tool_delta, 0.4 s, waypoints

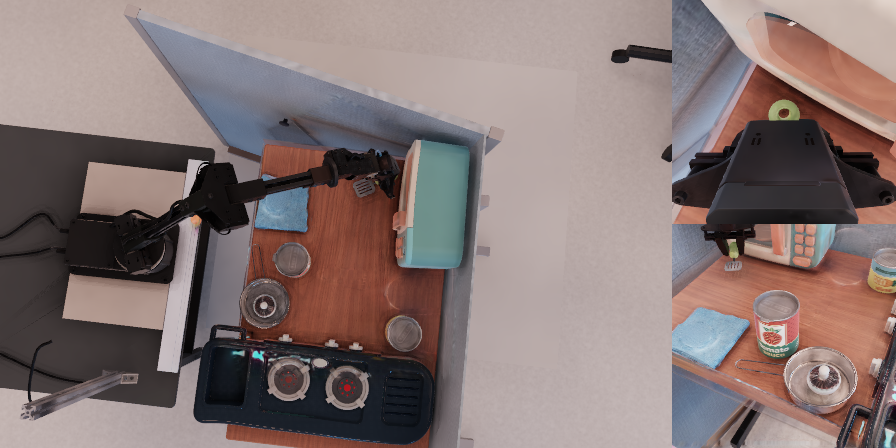R 99 1114 226, 26 96 8, 37 -2 -93, 21. Camera 1155, 0 99 12, 100 0 0

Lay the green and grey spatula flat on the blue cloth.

R501500480500500500479
